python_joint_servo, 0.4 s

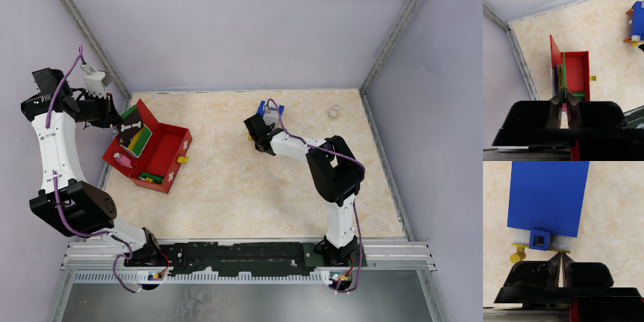R joints 34 116 77 -17 33 36, 429 -99 37, 68 -17 -71, -22 -97 2, 0. L joints 24 93 102 -61 31 30, 381 396 267, 68 -27 -69, -31 -95 7, 4. Camera -107 -19 862, 48 3 -88, 0 -100 -3
right.servo_j([0.602, 2.022, 1.344, -0.292, 0.567, 0.637])
right.gripper.move(0.000)
left.servo_j([0.413, 1.629, 1.776, -1.069, 0.546, 0.527])
left.gripper.move(0.004)

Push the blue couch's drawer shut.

right.servo_j([0.577, 2.020, 1.386, -0.283, 0.555, 0.599])
left.servo_j([0.406, 1.633, 1.775, -1.069, 0.549, 0.516])
left.gripper.move(0.000)
